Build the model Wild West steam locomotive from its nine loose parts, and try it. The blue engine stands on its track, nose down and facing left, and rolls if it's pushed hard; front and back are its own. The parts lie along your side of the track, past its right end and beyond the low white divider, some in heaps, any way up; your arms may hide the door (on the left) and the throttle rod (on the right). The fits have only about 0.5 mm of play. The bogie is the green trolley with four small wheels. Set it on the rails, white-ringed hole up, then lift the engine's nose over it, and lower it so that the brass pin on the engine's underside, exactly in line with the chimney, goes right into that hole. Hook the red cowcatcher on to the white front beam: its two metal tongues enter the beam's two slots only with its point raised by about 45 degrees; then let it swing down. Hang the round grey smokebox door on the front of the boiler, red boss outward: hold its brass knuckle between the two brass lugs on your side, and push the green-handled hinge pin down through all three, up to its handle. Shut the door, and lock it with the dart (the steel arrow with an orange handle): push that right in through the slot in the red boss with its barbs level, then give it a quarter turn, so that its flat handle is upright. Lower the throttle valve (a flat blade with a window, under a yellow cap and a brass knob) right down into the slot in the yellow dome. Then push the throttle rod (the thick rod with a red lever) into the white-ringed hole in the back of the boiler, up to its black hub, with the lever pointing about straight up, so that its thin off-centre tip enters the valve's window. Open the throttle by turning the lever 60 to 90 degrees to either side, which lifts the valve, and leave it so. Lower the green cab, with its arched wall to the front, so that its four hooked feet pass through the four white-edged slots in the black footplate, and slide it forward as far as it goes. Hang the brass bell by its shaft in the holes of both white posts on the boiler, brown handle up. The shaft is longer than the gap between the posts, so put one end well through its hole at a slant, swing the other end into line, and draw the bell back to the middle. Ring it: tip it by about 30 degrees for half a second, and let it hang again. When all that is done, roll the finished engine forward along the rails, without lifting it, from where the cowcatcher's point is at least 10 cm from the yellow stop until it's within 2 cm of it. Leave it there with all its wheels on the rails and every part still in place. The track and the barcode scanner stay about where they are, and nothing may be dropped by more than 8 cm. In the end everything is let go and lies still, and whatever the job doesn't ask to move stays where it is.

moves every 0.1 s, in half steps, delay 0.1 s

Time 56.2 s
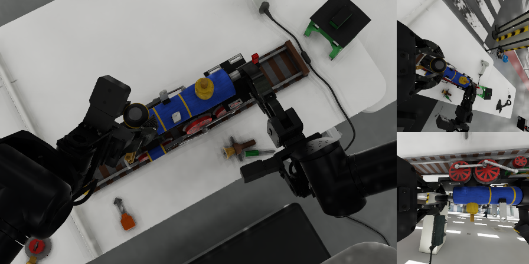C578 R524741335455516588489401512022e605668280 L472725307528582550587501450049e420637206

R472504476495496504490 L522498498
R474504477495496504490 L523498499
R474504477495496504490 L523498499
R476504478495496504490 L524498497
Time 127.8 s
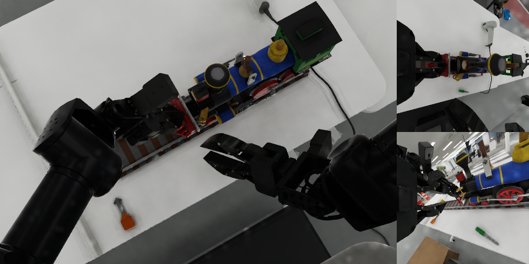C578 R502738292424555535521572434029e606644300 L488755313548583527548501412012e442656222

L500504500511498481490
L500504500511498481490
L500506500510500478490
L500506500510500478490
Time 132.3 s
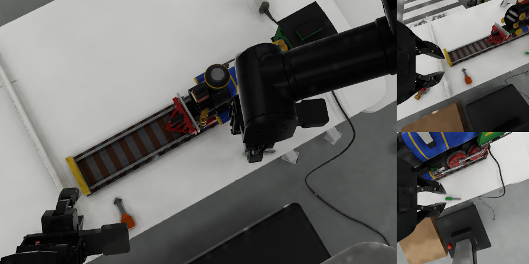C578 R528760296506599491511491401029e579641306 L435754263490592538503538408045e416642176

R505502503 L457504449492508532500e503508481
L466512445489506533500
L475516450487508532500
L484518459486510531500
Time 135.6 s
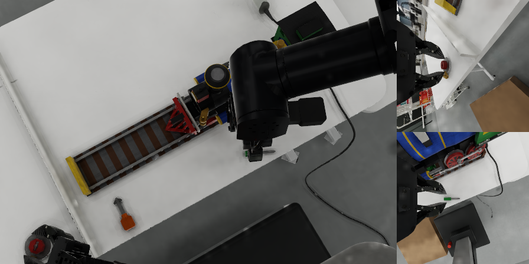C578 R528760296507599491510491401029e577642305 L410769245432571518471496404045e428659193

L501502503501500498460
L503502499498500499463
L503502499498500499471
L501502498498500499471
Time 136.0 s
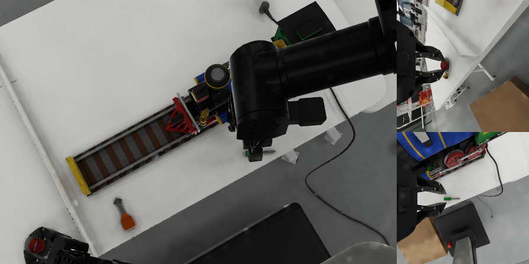C578 R528760296507599491510491401029e577642305 L409769245432571518471497404030e428659193

L501502498500500500471
L504502497
L504502497
L501502498
L501502498
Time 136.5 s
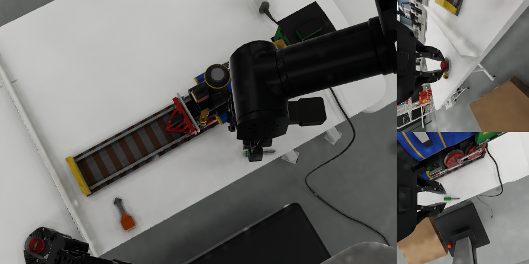C578 R528760296507599491510491401029e575642305 L409769245432571518471497404030e428659193

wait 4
R496518495500496491500
R493532492501494485500
R489534487500494487500
R497522496500498491500
R501518498
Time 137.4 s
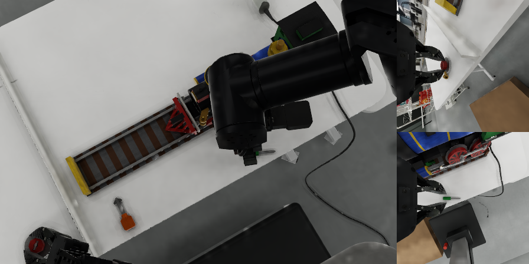C578 R527766295516598492512490401029e568645302 L409769245432571518471497404030e428659193

R503518499
R503518495
R500512496
R500512496
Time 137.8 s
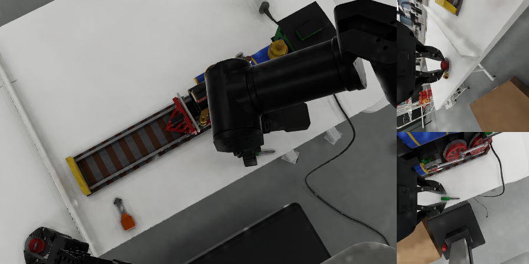C578 R528769295517598492512490401029e566647301 L409769245432571518471497404030e428659193

R499514497
R500514496
R499512497
R499508497498498499471
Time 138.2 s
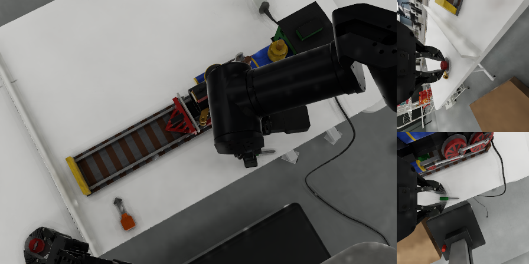C578 R528771295517598492512490401029e565648300 L409769245432571518471497404030e428659193

R498504499498498499471
R496500500500498500479
R497500496500500500488
R497502496500500500488
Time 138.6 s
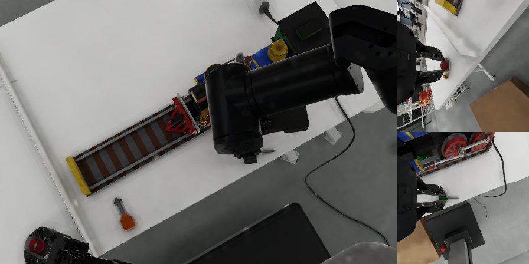C578 R528772295517598492512490401013e565648300 L409769245432571518471497404030e428659193

R497502496500498500488
hold
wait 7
R496472498501500503490 L506474501500500496490
R494442499500500504490 L509446505502498492490
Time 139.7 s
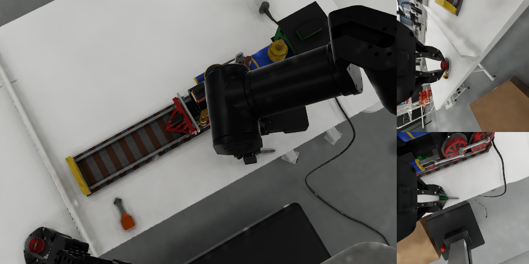C578 R529770293517598492513489401013e567646301 L411768244433572517471496404030e427657192

R484426512501502514490 L510446519509496487490
R475426516501504523490 L519462528512494482490
R479430514501504523490 L522470526511494479490
R475430512501502523490 L520468529513494480490
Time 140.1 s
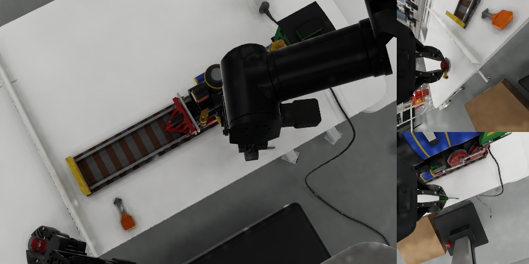C578 R526756296505600492512491401013e578640306 L415760247442579519475505403030e422651188

R474428511500502525490 L519468528513494480490
R476428514502504526490 L520468529511494479490
R476428514502504526490 L521466532512492477490
R474428513501502528490 L526466537515492476490
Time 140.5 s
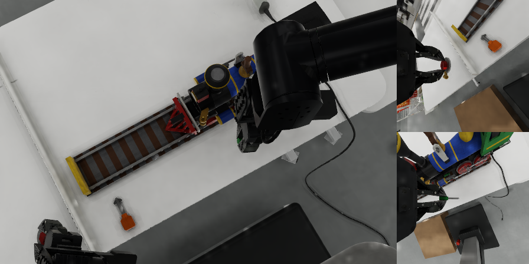C578 R521742297487599492511493401013e592633308 L420756251454586522481515403030e418646183

R477438513503502524490 L521470532512494482490
R474442513503504529490 L529472539512492477490
R466440516501504535490 L540470547514490471490
R469454520500506534490 L545470556514490471490
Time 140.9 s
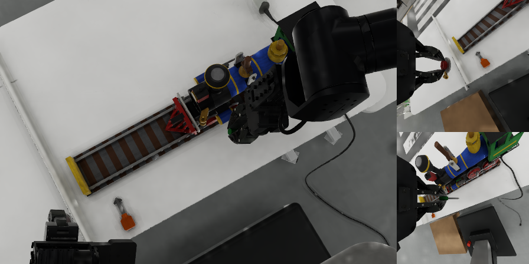C578 R515730300465594494510497401013e605629306 L428752257470592526491525403030e417644180

R468468517500504534490 L547476555512490470490
R484486509500502521490 L526482539508494481490
R487496507499504518490 L525486541507494483490
R474496511500504525490 L543492546506490476490
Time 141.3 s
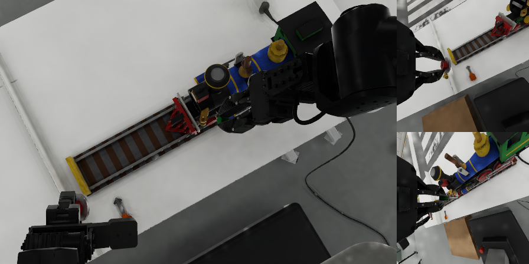C578 R508725303447585495508499400013e615628302 L437749264485595529502529404030e417644180

R485502510498504520490 L534488546508492481490e510518507
R489504508498504520490 L532490545507492483490e511520508
R484502512500504525490 L543498546503490477490
R493508508498504520490 L539494551504494480490
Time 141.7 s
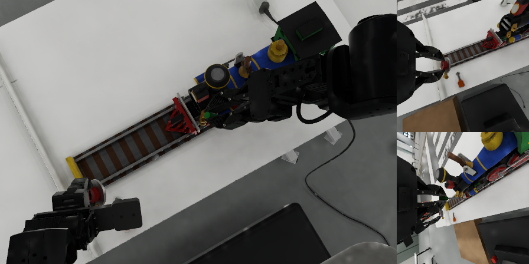C578 R503724305432573496506500400013e620630299 L447749273500595531513531406030e419647183

R496508507498504520490 L532492549504492480490
R493502508498504524490 L540496552503490477490
R502508505498504520490 L536494547505492482490
R503508504498504520490 L536494547503492481490
